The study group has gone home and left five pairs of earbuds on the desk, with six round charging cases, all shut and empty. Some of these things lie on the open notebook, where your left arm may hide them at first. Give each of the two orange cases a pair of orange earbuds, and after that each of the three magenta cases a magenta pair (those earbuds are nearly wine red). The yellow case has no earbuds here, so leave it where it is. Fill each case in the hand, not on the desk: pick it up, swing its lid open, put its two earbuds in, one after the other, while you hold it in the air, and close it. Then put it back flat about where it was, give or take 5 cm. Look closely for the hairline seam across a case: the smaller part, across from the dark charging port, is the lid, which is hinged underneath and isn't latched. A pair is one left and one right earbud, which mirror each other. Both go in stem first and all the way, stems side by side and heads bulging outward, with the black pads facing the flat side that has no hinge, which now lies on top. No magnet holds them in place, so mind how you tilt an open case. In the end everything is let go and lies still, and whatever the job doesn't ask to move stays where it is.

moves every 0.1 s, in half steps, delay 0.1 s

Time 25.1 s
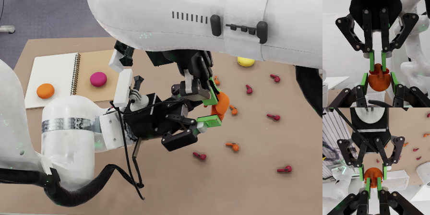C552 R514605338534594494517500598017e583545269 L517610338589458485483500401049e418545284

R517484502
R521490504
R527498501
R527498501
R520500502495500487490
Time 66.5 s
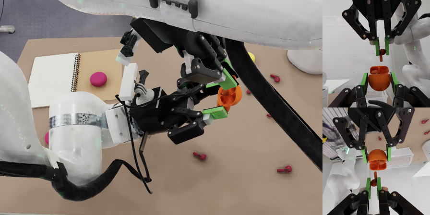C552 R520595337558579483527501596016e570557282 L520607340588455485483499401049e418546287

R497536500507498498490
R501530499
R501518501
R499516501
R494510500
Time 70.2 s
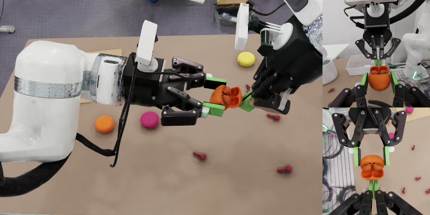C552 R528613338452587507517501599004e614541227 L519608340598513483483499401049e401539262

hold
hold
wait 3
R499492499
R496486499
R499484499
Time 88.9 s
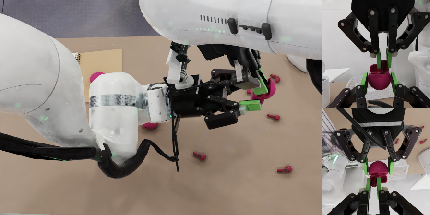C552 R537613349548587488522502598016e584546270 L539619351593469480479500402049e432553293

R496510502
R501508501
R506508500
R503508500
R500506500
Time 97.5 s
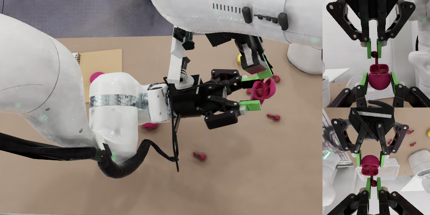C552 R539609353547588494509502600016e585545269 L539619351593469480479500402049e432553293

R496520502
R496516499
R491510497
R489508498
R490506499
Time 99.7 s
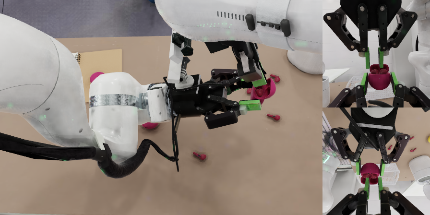C552 R538610353537593495510501599018e591543263 L539619352594471480479500402049e430552292

R554508474510506551486 L499500499507500534490
R552522480510504553500 L497498497508500538490
R536544490509504558500 L497502497507500539490
R529550492509504558500 L497502500507500539490
R504550496510506559500 L497502500508500538490
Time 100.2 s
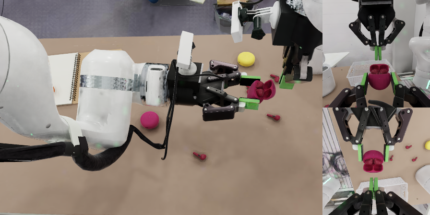C552 R549615349488599502516499599004e614539244 L538619351598504480480500402049e422546284

R490548499510506559496 L497502500508500538490
R480534501509504549514 L499502499507500531490
R480522501506504538500 L500500500505500524490
R486506500503502520500 L500504500502500513490
R496502499502500507491
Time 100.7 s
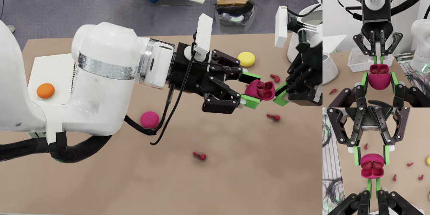C552 R546623349452587510521500598018e626542237 L537619352594528481480500402049e416543278

R499498499500498500486e491498495
R499498499500498500489e490498496
hold
hold
hold
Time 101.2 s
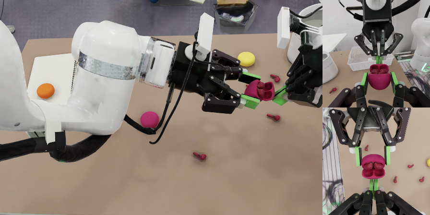C552 R546623349452587510520500598003e626542236 L537619352594528481480500402049e416543278

hold
R497494503
R494488503
R496484502
R500486500
R500482500
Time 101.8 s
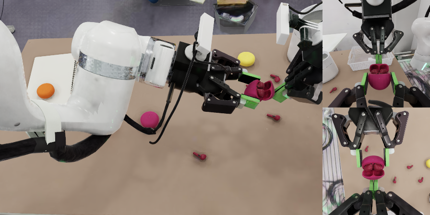C552 R545621350452587510520500598003e625542236 L537619352594528481480500402049e416543278

R500480497
R496480499
R493484499
R490488502
R487490502
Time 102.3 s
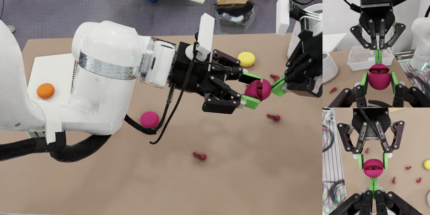C552 R544616350452587510520500598003e625541236 L537619352594528481480500402049e416543278

R489496503
R490500502
R493502502
R494500500
R497500500
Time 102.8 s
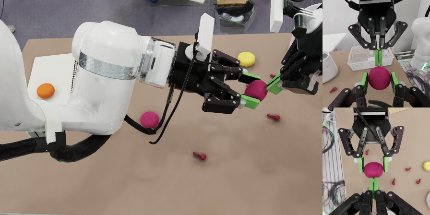C552 R543616350452587509520500598003e625541236 L537620352594528481480500402049e416543278

R499498499
R507492498
R514486497
R513488495
R507496496
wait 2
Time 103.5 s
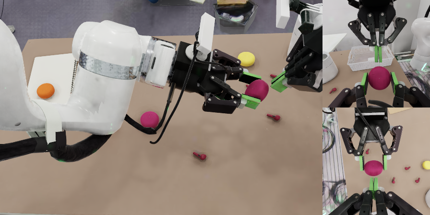C552 R544614350452587509520500598003e626542235 L537619352594528481480500402049e416543278

hold
hold
R510500498500502500525 L482502502
R520500497500504497525 L463504504500496500490
R527516489498510493521 L414510507500492500490
R523532481498514490512 L381514507500488503490
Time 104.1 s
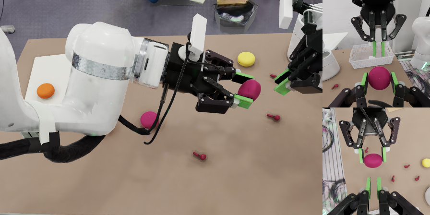C552 R547615349454588511523501597025e625542235 L530621353595528484483500401049e411542275

R494548483497516489500 L356520510502486513490
R467552491497518489500 L357520509503486520490
R449554496497518489500 L360524509502486527490
R449554502498518490500 L360528509500486530490
R452550502498518493500 L359532510500486533490
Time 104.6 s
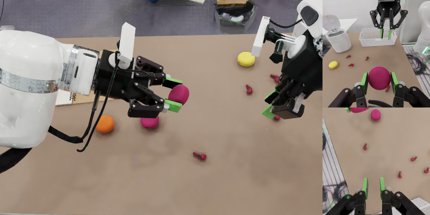C552 R539629346465593514538501592028e619540236 L493627357589545498498500400049e393540263

R452550502497516494500 L362530510500486533490
R449552502498516496500 L362536507498484531490
R448552503500518497500 L363538509498484531490
R448550503503518500500 L364546510497486530490
R449552502501518501500 L366548512495486531490
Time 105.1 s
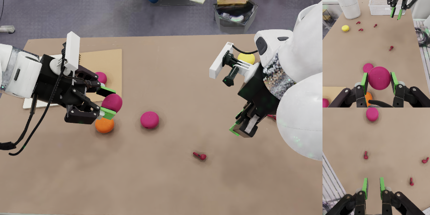C552 R526642346470594518552501585028e608539245 L456637361573568509512500401049e386541251

R452554504503518503500 L370556510494486533490
R451554503504518504500 L372562508494488533490
R455556504506518505500 L383578508494492530490
R459558503504518507500 L391590511494496530490
R470552505504514504500 L428590509494500527490
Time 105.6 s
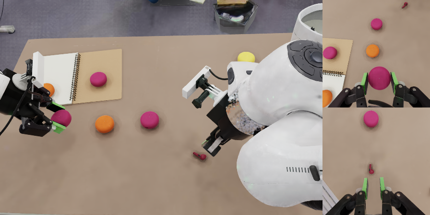C552 R513656346469592526565501576028e598539254 L424655363550586511522500402049e390541252

R479544505504512504500 L452584507495500523490
R493528504503508503500 L482558505496500513490
R499518501503504503500 L492540503497500509490
R501508501 L501518501
L500516503
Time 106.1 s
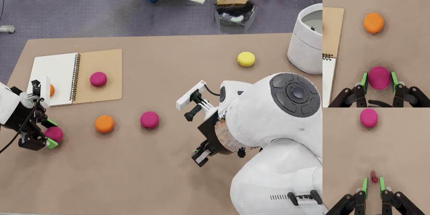C552 R510663346468590530570501572028e593541259 L418669364540591508522499402049e394540263

L500512503
L501510501
L501504501
hold
hold
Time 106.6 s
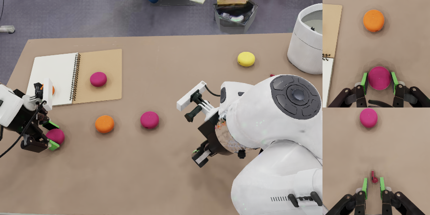C552 R511663346468590530570501572028e593541260 L418671364540591508522499402049e395540265

hold
R500516500 L499500501501500499514
R500534500500498500500 L499500501500500500514
R500540500 L500498500500500500514
R500534500 L501498499500500500508
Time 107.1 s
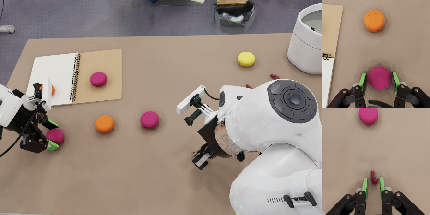C552 R511669346468590529569501572028e591542262 L418671364540591509522499402063e395540264

R500516497 L501484499
R499508499 L501472499
R501504499500500500472 L503458506500498500500
R501504499500500500472 L503458511500494497500
R501504499499500499475 L524452550501484493500
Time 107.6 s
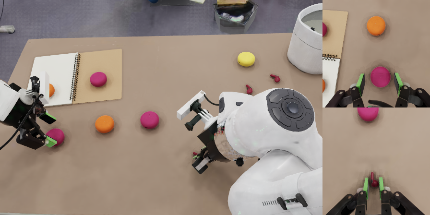C552 R510670346468590530569501572016e589543265 L419664366541591510524500403063e395540263

R504504498499500499484 L542448586501476490500
R504498498499500499484 L561462623504472490500
R504492498500500500484 L562482632504472490500
R504468498 L562500632505472489500
R501444499 L562502630505472489500
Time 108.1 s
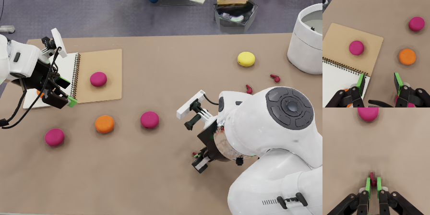C552 R510669347468590530569501572016e590542264 L432656394545586524547500412063e402542276

R503458497 L550514610505476491500
R503488497 L543524589505480491500
R501510499 L523524552503488494500
L511522527503494497500
L503510506
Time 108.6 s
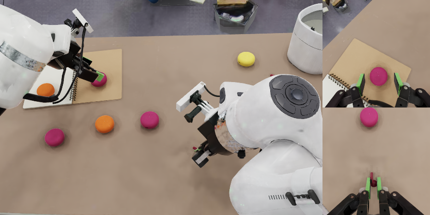C552 R511664346468590529569501572016e593541260 L441662414546582533560499420063e411547292

hold
hold
hold
hold
hold
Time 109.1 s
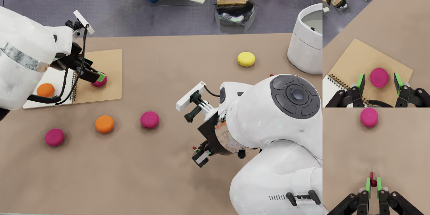C552 R511663346468590529569501572016e593541259 L441662414546582534560500420063e412548294

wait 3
R501490501497498497490 L501520501
R501482501494496495490 L502540504
R503460500488492486490 L503546506
R503446497484488482490 L502536507
R510432495482486478490 L502516504
R513430495481486477490 L499510504
